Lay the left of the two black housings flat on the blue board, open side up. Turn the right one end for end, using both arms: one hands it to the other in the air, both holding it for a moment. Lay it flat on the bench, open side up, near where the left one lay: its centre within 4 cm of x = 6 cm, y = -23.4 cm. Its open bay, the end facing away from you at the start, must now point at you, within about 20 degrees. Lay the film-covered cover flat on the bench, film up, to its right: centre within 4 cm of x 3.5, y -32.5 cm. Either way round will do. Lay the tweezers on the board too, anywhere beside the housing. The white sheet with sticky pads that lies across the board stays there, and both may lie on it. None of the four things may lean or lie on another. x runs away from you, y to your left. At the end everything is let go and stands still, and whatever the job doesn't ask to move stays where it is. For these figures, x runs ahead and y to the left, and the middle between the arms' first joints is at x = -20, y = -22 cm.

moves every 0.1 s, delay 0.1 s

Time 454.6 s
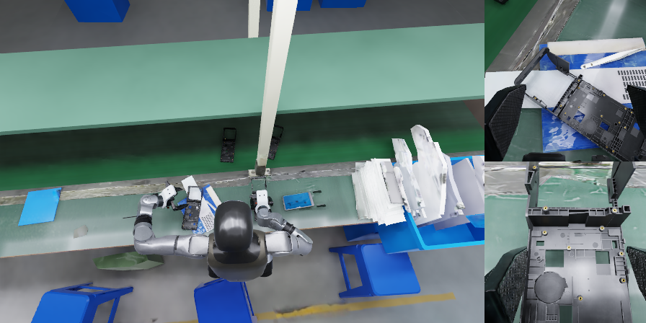C562 R520769344492566575599497514075e562738286 L434749337571561536547498412081e415702282

R481496489499454502490 L556504504499515502500
R481496490500454501490 L560505502498516504500
R478496493499454501490 L562506500497517505500
R478498493499454500490 L561508497497517507500
R474499495499454500490e493498527 L561509495497516508500
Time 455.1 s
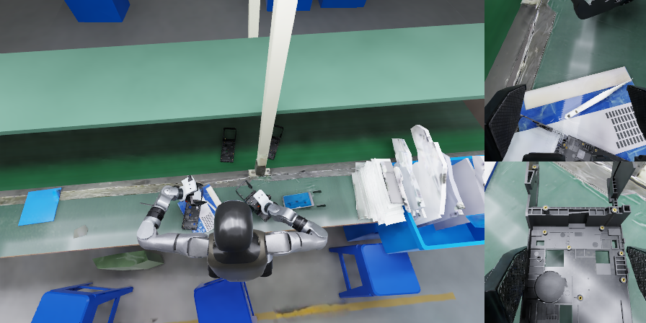C562 R511766340443565550566500575075e571724291 L458748340576562520527499404081e416707288

R474502495499455499490e486505531 L560508493497516509500
R474502498499460498490 L554508492498514509500e517523535
R476503499499464497490 L547508492498513509500e521520535
R485504499498476498490 L530506495500508507500
R493504501498486498490 L517502499501505506500
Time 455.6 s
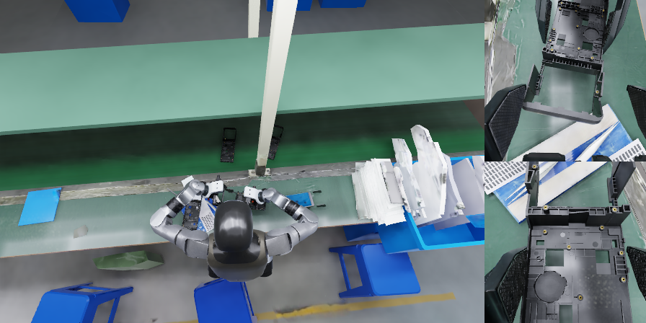C562 R498764339424564509512500599075e565724305 L482750338574568502506496400081e421716300

R501503502499495499490 L506503499501503504500
R500499503 L504501500502502502500
R502498504 L502500500502502501500
R501498504 L503500500
R501498504 L503499501
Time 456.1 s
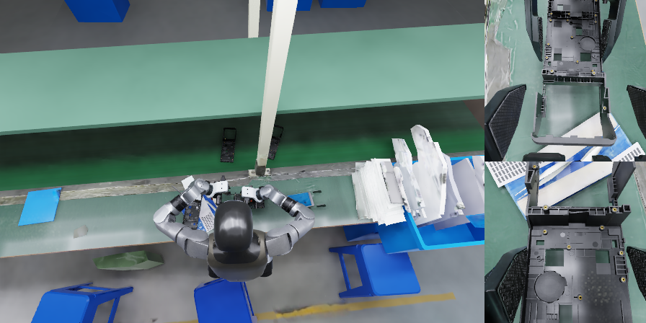C562 R496765338425566498499502600075e562725308 L485751337571571499503495400081e423716304

R502498504 L503499501503501501500
R501498504 L502499501
R501498503
R501498503
R500498502
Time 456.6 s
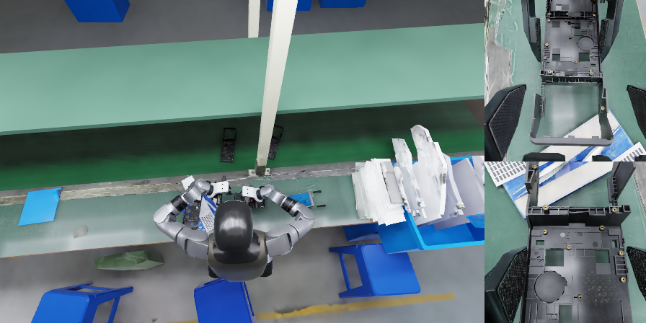C562 R496765339425566498500502600075e562725308 L486750337570571499501497400081e424717304

hold
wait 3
L501502500
L501505501
L503514502
L505523504
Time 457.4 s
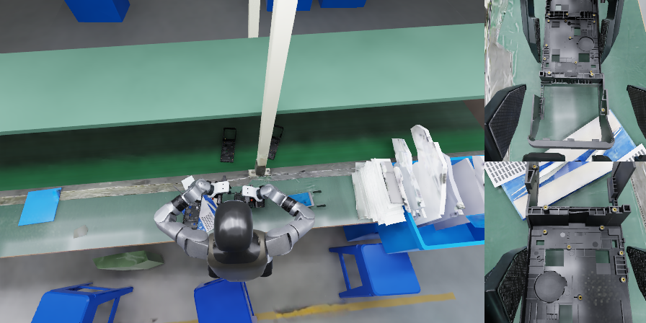C562 R496765339424565499500501600075e562725308 L486751338570571499501498400081e424717305

L506527503
L505526503
L502521501
L502516500
L500509500
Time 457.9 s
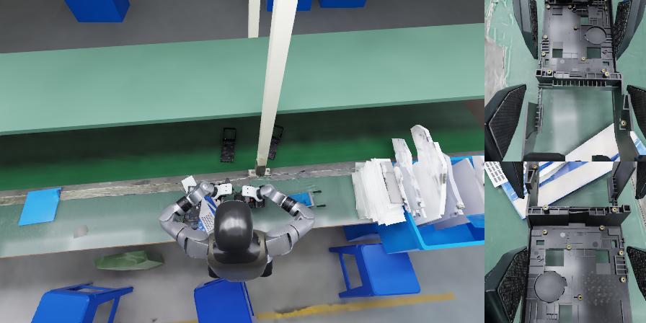C562 R496765339424566499500501600075e562725308 L489760339570571500502498400081e426722305

L501505499
L500503499
L500503499
L500503498
L500502498
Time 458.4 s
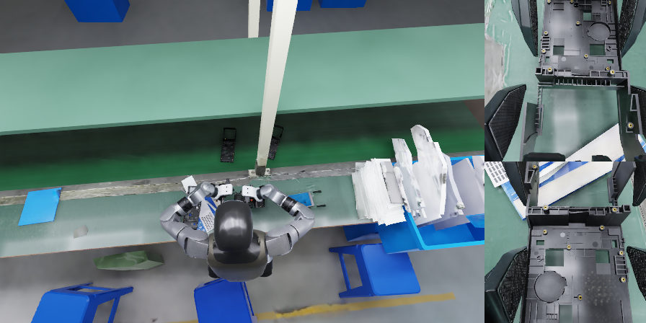C562 R496765339424566499500501600075e562725308 L489762339570571500502498400081e427723305

L500501499499501500477
L500501499499501499477
L500501500500500500483
L499500500500500500483
L499500500500500500483
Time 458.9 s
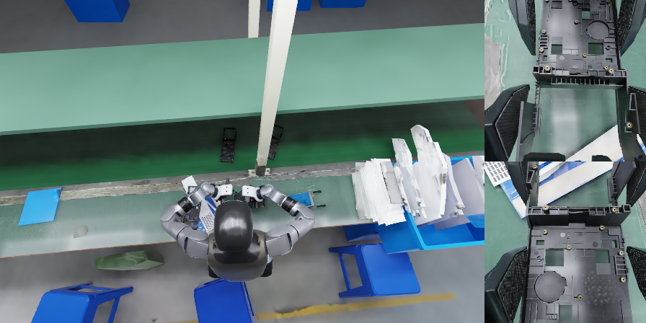C562 R496765339425566499500501600075e562725308 L489763339570571499501498400075e427723305

hold
R500500500500500500514
R500500500500500500508
R500499500500500500506
hold
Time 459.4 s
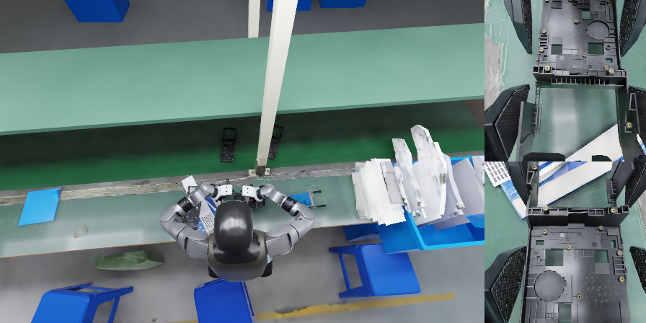C562 R496765339425566499500501600080e562725308 L489763339570571499501497400075e427723305

R504495500
R508491500
R515483500499502501500
R518478500499504502500
R523483501500516506500 L497500498500494500490
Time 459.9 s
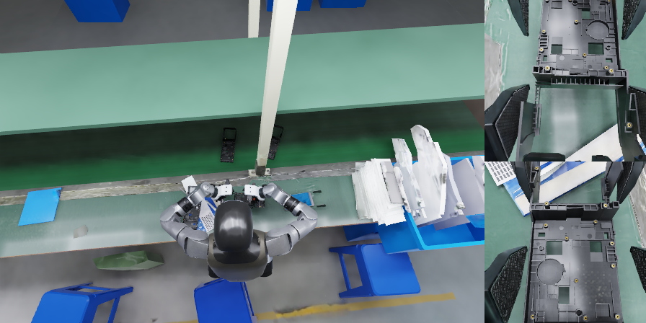C562 R500761340425566501501500600081e565722306 L489763339570571499501498400075e426723304

R524490502500527510500 L495500496500489499490
R527495505503539513500 L492501492500476498490
R528493510507545514500 L494500488499468496490
R531493511509549512500 L496502488499461497490
R533492513511550510500e501510448 L500501491500459498490
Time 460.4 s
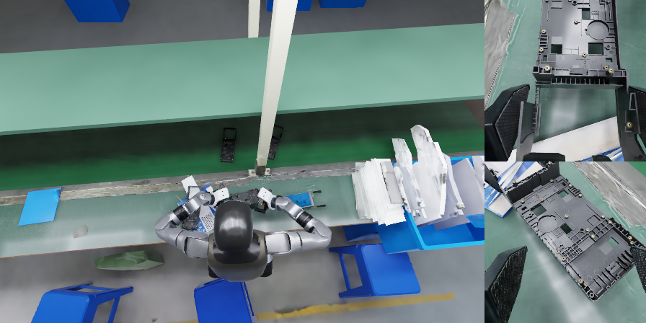C562 R513761339427556539549503587081e574720288 L484765337567571522532499405075e424727296

R536494512511550507500e493518451 L505503494499458498490
R540495512511551504500 L509503495499459499490e541553480
R544498509509550501500 L514503497498460500490e561555485
R544501504506550500500 L516504497497460502490
R545505500503550499500 L518507498496466503490
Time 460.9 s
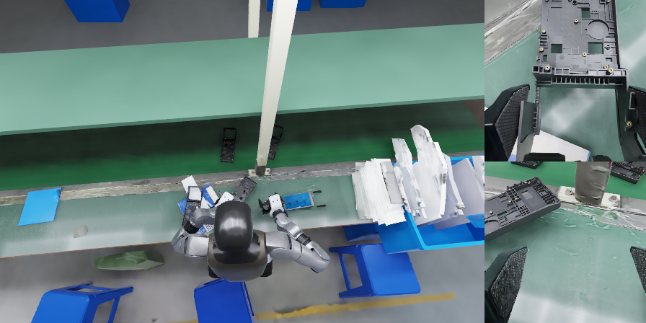C562 R530760344475542587596501527081e569728270 L488766338540569560585497447075e437744286

R544508496500550499500 L521510498495472503490
R545510494497549499500 L517516497497484503490e528506493
R545511493496549500500 L511519497499491503490
R547512492494549500500e456531514 L507520495
R549512491493550501500e454528523 L510516495
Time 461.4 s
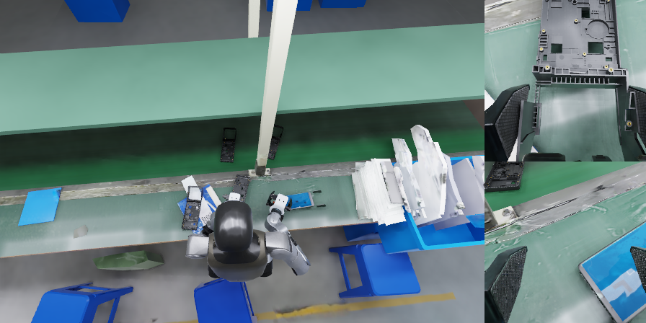C562 R550761345542540581588503453081e555741269 L492772339514573567598499481075e455751283

R551512490491550502500 L510512495500503499490
R552512490491550503500 L510508495500503498490
R546512489492545505500 L510504494500503498490
R539513489493540507500e472501541 L509503493500503499490
R525510490494526505500e475500527 L509502492499503500490
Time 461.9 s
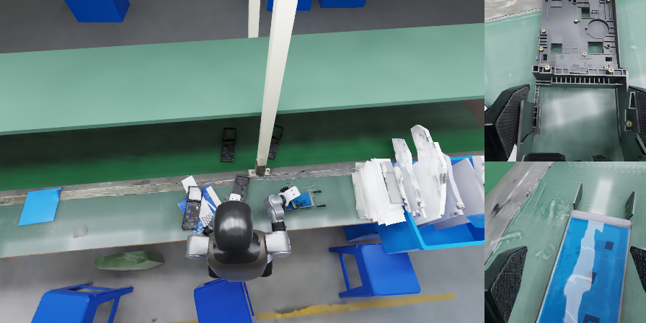C562 R571763345582549531534503406081e540749285 L492775340514572568598498482075e453751282

R515508490494516502500 L508502492499504500490
R509503493496506499500 L508502492499504500490
L509502492499504499490
R496501501 L508501493499503499490
R494500503499497499500 L506500496
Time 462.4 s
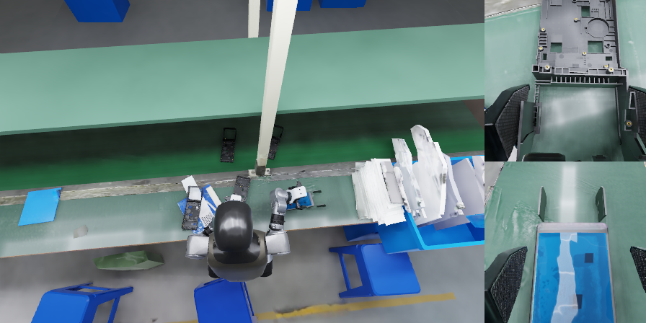C562 R577765342584553510513499401081e535749292 L493776339514572568598499480075e453751281

R494500503499497499500 L504499498
R495500502 L502499499
R496500501
hold
hold
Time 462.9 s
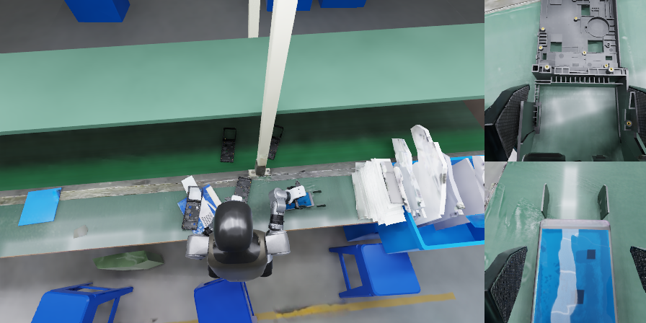C562 R576765343584553512515499401081e534749292 L494776338516573567598499479075e453751281

hold
hold
R501500500 L500499500500500500514
R502500500500501500500 L500499500500500500507
R505506500500503501500 L500499500500500500506
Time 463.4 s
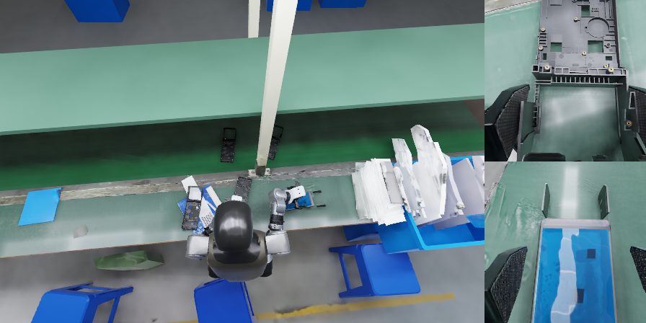C562 R576765343584553512515499401081e534749292 L494776338516572567598498479078e453751281

R508512500500504502500e489499507 L500499501
R509519500500504504500e487499507 L501492505503500500500
R510524499499503504500 L503485508506500499500
R510522499499502503500 L503476512509500498500
R506519500500501503500 L502470515511500498500
